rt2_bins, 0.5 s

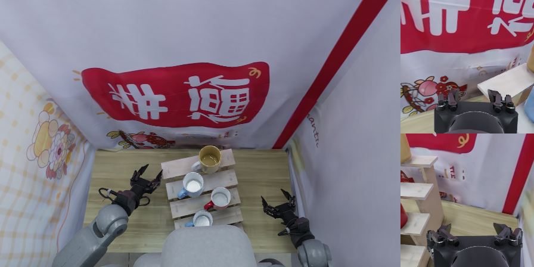R 302 -329 215, 79 22 -57, 27 -96 1, 89. L 410 144 300, 77 -37 -51, -42 -91 3, 64. Camera 62 -28 1397, 41 -2 -91, -5 -100 -1

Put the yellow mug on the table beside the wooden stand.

0 128 128 128 128 128 128 0 117 58 187 137 152 109 132
